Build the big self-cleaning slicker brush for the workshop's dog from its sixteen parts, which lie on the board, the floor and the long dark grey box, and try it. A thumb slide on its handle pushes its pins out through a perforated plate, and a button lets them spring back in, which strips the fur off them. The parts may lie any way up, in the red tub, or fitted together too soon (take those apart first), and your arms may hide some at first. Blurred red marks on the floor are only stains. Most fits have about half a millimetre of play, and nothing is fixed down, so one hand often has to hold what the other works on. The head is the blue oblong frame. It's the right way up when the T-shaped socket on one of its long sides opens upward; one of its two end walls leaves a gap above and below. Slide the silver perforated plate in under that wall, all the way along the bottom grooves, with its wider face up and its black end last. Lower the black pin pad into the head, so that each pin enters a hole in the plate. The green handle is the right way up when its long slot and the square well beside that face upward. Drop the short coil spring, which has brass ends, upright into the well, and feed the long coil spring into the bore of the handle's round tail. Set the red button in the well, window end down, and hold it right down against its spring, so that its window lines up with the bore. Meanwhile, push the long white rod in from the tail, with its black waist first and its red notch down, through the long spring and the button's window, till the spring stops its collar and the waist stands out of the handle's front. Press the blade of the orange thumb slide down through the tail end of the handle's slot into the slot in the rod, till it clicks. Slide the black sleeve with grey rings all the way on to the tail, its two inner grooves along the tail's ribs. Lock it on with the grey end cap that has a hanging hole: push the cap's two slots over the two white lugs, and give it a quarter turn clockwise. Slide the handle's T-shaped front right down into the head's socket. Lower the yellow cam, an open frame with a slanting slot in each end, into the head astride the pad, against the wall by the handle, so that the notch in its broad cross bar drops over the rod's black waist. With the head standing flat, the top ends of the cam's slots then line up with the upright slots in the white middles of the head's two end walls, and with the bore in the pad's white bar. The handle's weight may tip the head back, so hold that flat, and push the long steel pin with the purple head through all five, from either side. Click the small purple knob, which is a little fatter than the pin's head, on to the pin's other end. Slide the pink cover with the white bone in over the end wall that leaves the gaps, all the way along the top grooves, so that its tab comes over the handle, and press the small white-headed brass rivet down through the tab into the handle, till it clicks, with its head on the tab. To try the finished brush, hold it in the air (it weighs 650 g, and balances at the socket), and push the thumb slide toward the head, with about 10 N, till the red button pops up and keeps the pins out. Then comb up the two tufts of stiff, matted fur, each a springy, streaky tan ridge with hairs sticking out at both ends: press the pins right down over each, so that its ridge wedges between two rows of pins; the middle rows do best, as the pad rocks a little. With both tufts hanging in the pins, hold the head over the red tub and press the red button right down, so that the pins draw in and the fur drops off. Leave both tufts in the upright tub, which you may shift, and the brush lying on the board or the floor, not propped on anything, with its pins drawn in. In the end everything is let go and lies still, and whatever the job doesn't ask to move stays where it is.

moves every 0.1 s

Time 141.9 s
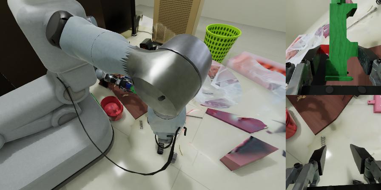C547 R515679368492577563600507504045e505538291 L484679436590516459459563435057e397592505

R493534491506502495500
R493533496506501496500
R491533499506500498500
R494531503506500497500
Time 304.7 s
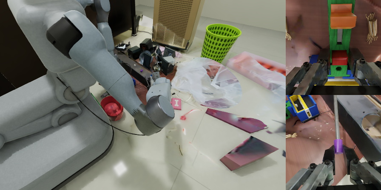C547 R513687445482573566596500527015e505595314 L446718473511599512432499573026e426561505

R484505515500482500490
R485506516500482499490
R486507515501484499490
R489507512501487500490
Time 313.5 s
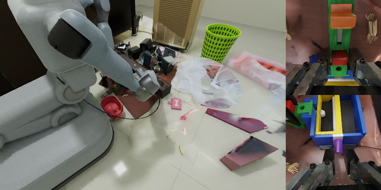C547 R474713482455575548572499569015e498613365 L446718473511599512432499573026e426561506

hold
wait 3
L501500499500500500525
L501500499500500500525
L500500499500500500521
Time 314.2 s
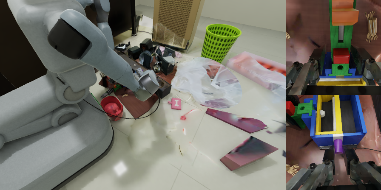C547 R473713483454575548572499570015e498613365 L446719473511599512432498573046e426561506

R502500499 L500499498499500500506
R502500499 L500499498
R502500499
R502500499 L501499498
hold
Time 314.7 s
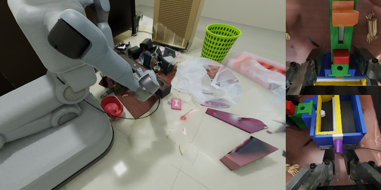C547 R474713483454575548572499570015e498613365 L446719473511599512432499573049e425560506

hold
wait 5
L498484498
L495467496
L494459496
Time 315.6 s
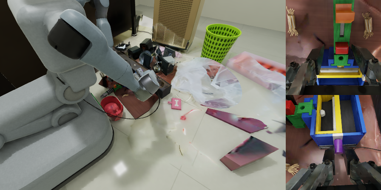C547 R474713483454575548572499570015e498613365 L445710472511599511432499573049e425554507

L492459495
L498470500502508503500
L504481505504515505500
L511490509505517505500e513486491
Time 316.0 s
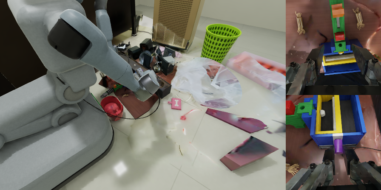C547 R474713483454575548572499570015e498613365 L445699471508599513443494582049e428543506

L511495511505517505500e509493493
L513498510504517504500
L514498510504517504500
L512498512505517505496
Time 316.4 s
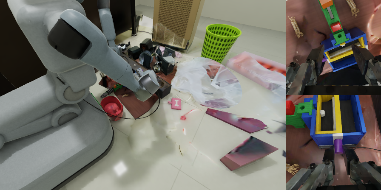C547 R474713483454575548572499570015e498613365 L448698475504599517466486593048e433540502

L512498512505518505500e503501498
L513498512505518505500e497504503
L512499510504516505500
L514499508504517505500
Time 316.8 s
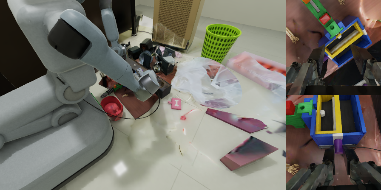C547 R474713483454575548572499570015e498613365 L451698478502598521490479597046e435540500

L513498511505517505500e503503498
L513498513505517505500e497505503
L512499509504516504500
L513498507504517504500
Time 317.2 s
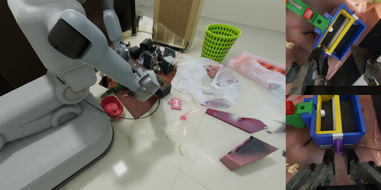C547 R474713483454575548572499570015e498613365 L455697483501596528521473594046e437540498

L511498509504517505500e501504499
L513498512505517505500e496507504
L513499509504516505500
L513499507503517505500
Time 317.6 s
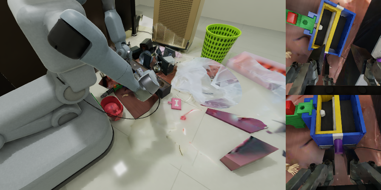C547 R474713483454575548572499570015e498613365 L460695488501594533547471583046e439541496

L512498511504517505500e506500494
L511497513505517505500e504501495
L512499509504517505500
L511499509505517505500
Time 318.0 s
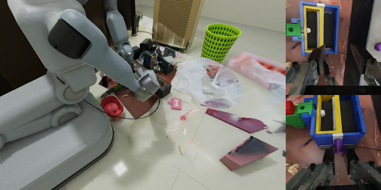C547 R474713483454575548572499570015e498613365 L464694492503593538569471566046e443540492

L512497512505517505500
L511497512505517505500e507498491
L512497513505517505500e505499493
L511499510504517505500
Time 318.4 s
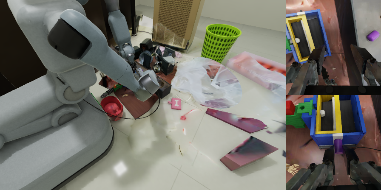C547 R474713483454575548572499570015e498613365 L469693497507591542586473544046e446539488

L511498511505517505500
L511497512505517505500
L511498510504517505500
L510499510504517506500
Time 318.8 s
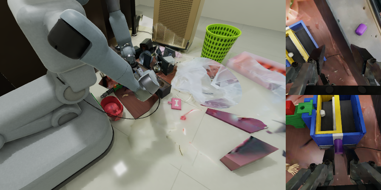C547 R474713483454575548572499570015e498613365 L475691502512588545596478518046e447539487

L510499510504517506500
L511499510504516505500
L510499510504517505500
L510499509504517505500
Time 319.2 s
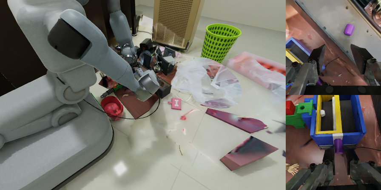C547 R474713483454575548572499570015e498613365 L481690507517587547599486491046e447539487

L510499510505517505500e498502503
L506500506503509503500e497503505
L503501504501507503500
L507500504502511503500
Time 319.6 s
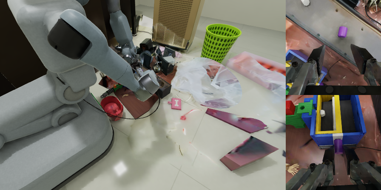C547 R474713483454575548572499570015e498613365 L484689509520586547596491474046e447540487

L507498508503511503500
L503499506502505502500
L504499505502505502500
L506499505502508502500
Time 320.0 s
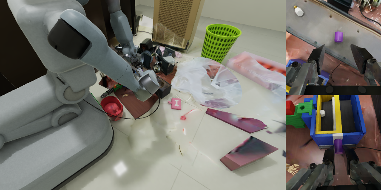C547 R474713483454575548572499570015e498613365 L487688511523585547593496463046e447539487

L506499505502509503500
L504499506502509503500
L503499505501505501500
L500500503
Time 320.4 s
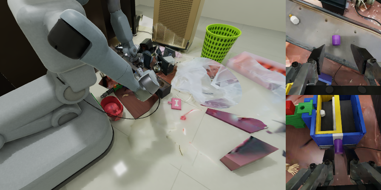C547 R474713483454575548572499570015e498613365 L489688513525585547589499455046e447539487

hold
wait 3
L501509503500499501491
L502516505500499501491
L502516504499499500494
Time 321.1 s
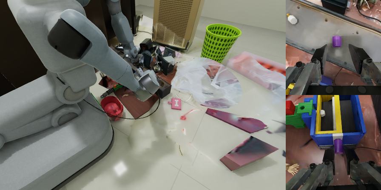C547 R474713483454575548572499570015e498613365 L489691514524585547590500455038e447542487

L501513503
L501510505
L501509504
L501507504
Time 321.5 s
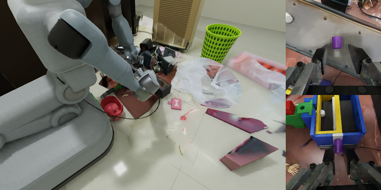C547 R474713483454575548572499570015e498613365 L490696515524585546590499456037e447546487

L501506503
L501507503
L501507504
L501506503
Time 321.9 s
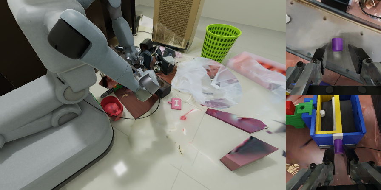C547 R474713483454575548572499570015e498613365 L490698516524585546590499456037e447548487

L500503502
hold
hold
hold
L500501500500500500462
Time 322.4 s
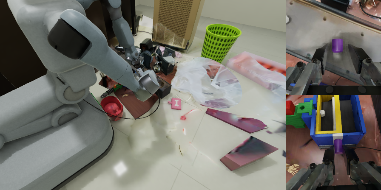C547 R474713483454575548572499570015e498613365 L491698517524585546590499456031e447549487

L500501500500500500462
L500500500500500500475
L500500500500500500482
L500500500500500500482
L500500500500500500482
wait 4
L500491500
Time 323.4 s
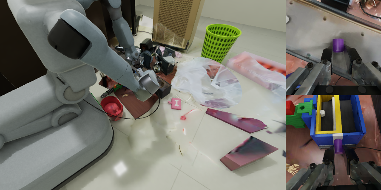C547 R474713483454575548572499570015e498613365 L491698516524585546590499456018e447548487

L500481500
L498471504498495500490
L496466505495490499490
L495473508493486497490e492470507
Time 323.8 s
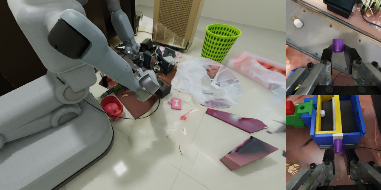C547 R474713483454575548572499570015e498613365 L489689518521587545593498462018e445540490

L494482508492484497490e490479509
L492487510493485498490
L492489510492484497490
L494490508492483497490
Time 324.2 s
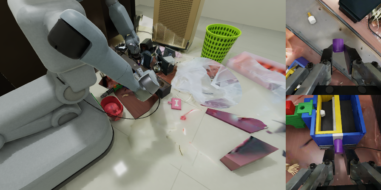C547 R474713483454575548572499570015e498613365 L483684521513592538599491489018e438533496

L494490508492483497490
L496489507492483497490
L494489508493483497490
L495489507493483497490
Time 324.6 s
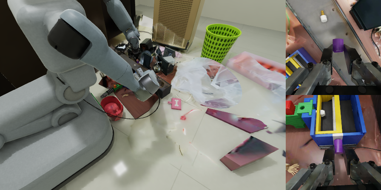C547 R474713483454575548572499570015e498613365 L479681523508595530598487515018e430531503

L493489506493483497490e475500518
L494488507494483497490e475500517
L493489505493482497490
L494489504494482497490
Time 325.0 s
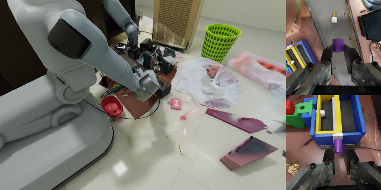C547 R474713483454575548572499570015e498613365 L475678524505597523592487537018e422531508

L493488506495482498490
L493488503495482498490
L494488504495482498490
L493488503495482498490e490490503
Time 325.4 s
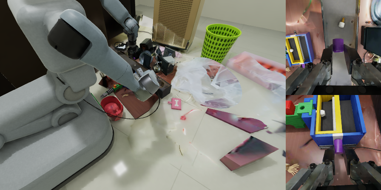C547 R474713483454575548572499570015e498613365 L470673524501599515576489564018e414530512

L492487503496482498490e492487501
L490487506497483499490
L489488503496482499490
L491488501496482499490
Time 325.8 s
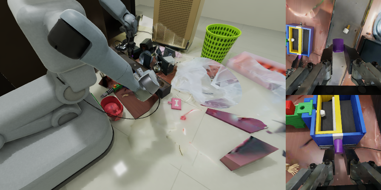C547 R474713483454575548572499570015e498613365 L466669524499600510556492583018e409527514

L493487500497482499490e496485498
L492487499497482499490e500481495
L489487503499483500490
L487488502499482501490
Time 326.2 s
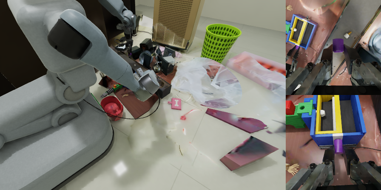C547 R474713483454575548572499570015e498613365 L462664523498600506531495595018e406522514

L489488498498482500490e496485497
L492487496498482500490e501480493
L488487501499483501490
L488489499499482501490
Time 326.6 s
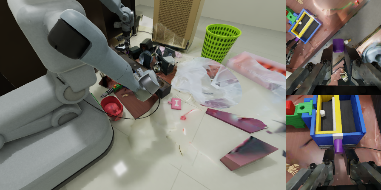C547 R474713483454575548572499570015e498613365 L458659521496600502504498600018e404516513

L489490496499482501490e502483493
L491489493499483501490e510477488
L487489499501483503490
L486491498500482503490
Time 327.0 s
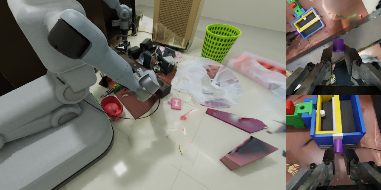C547 R474713483454575548572499570015e498613365 L455655518493600500476499597018e405510510

L488491494500482502490e511481486
L489492495500483502490e518477481
L487492497501483504490
L486494497501482504490
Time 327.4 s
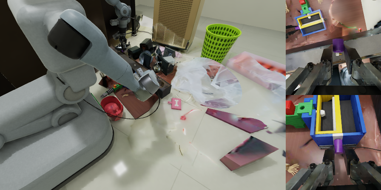C547 R474713483454575548572499570015e498613365 L452652515490599497451498587018e409503504

L488495494500483503490
L489497493500483503490e513489487
L489498494500482503490e514490487
L488499495501482503490
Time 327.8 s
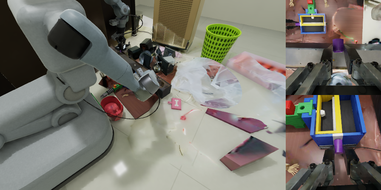C547 R474713483454575548572499570015e498613365 L449651512488599493429496570018e413500500

L488501495500482503490
L490503492499483504490
L491505493499483503490
L491507493499482503490e491508510
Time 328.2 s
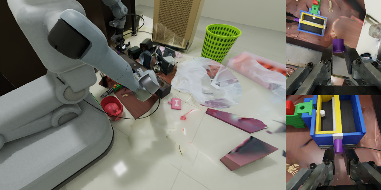C547 R474713483454575548572499570015e498613365 L446653509485598489413492549018e415500500

L490509493499482503490e487510514
L495512491497482502490
L495513491497482502490
L494516495498482502490
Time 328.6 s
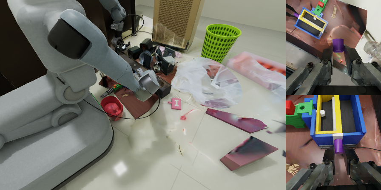C547 R474713483454575548572499570015e498613365 L445657506486597482403491524018e412505504

L492518496497482502490e491517514
L493520497496483502490e489521516
L497522496495482501490
L499524497495482500490
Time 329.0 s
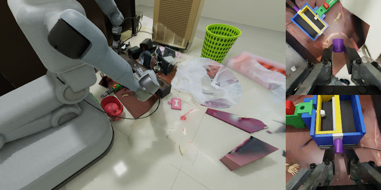C547 R474713483454575548572499570015e498613365 L443666506490596472401489499018e409513509

L497526499495482501490
L497529499495482501490
L499531500495483500490
L499533502494483500490
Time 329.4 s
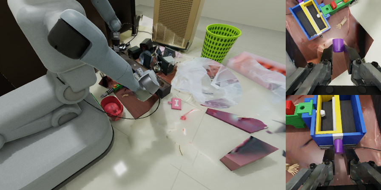C547 R474713483454575548572499570015e498613365 L443677506497593463404486474018e407525514

L500535503494483500490
L500536504494483499490
L501537505493484499490
L500525505495490500490
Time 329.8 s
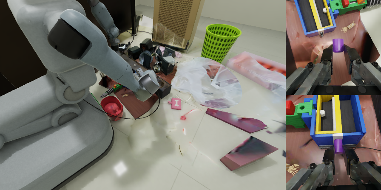C547 R474713483454575548572499570015e498613365 L443690508506589455412484455018e404540517

L502525506497491500490
L507530506495488499490
L501532505495489499490
L501530508496490500490
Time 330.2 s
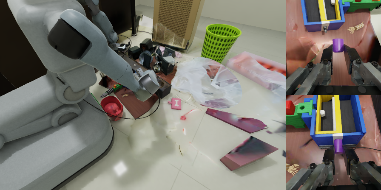C547 R474713483454575548572499570015e498613365 L443702510514586450421480443018e403556517

L504527507496491500490
L504524506498493499490e491534495
L503520505498494499490e490528496
L504514504498494499490
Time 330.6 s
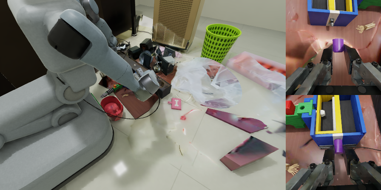C547 R474713483454575548572499570015e498613365 L444711513519583448427477436018e400568516

L506509501499497499490
L509504496
L510502494500499499490
L508502495
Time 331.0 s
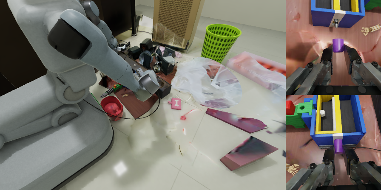C547 R474713483454575548572499570015e498613365 L446714512520583448428477435018e401571514

L507502494499498500490
L509502495
L506502496
L504500498e496503500
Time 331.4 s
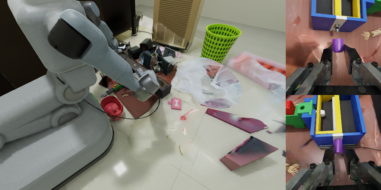C547 R474713483454575548572499570015e498613365 L448714510520583448429476434018e401572514

L503500499e495502501
L503499499
hold
hold
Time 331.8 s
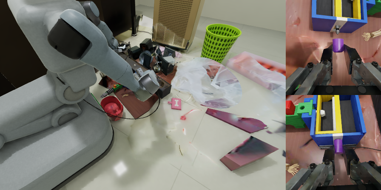C547 R474713483454575548572499570015e498613365 L448714510521583448429476434018e400572514

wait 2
L503500498498500498490
L505501496496500496490
L503502498497500497490
L502501500
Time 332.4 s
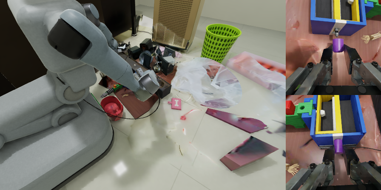C547 R474713483454575548572499570015e498613365 L449714509523580445428476435018e399575513

L503500501
L503500500
L502500499
hold
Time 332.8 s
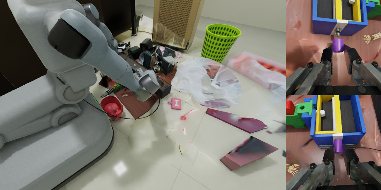C547 R474713483454575548572499570015e498613365 L449714509524580445428477435018e399576513

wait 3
L503500498
L504500496
L504500495
L504500496
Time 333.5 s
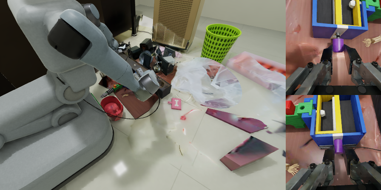C547 R474713483454575548572499570015e498613365 L451714508524580445428477435018e400575513

L503500497
L504500496
L505499496
L505499495
